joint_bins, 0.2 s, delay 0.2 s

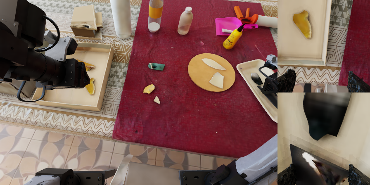R joints -42 134 113 -71 0 -61, 330 -528 28, -3 2 -100, 31 -95 -3, 60. L joints -3 75 72 -67 9 -4, 281 190 187, 32 -17 -93, -5 -98 17, 62. Camera 61 10 552, 44 0 -90, -1 -100 0

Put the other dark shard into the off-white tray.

128 128 126 130 128 127 153 128 128 128 128 128 128 171
